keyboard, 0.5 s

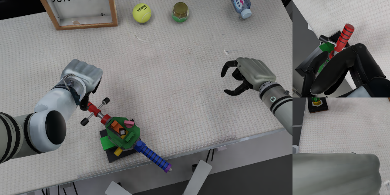R 242 686 281, -70 71 -7, -10 0 100, 42, tips -18 92 116, -33 127 135, -29 87 77, -41 86 60, -60 81 54. L -147 615 207, 14 92 -36, 25 32 91, 48, tips 20 89 119, 42 127 141, 36 84 80, 49 85 63, 64 81 53. Camera 770, 0 95 32, 100 0 0

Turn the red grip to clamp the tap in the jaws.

R> z7 L> a7 f16 w2 e12 j8 x5 index 0 -1 0
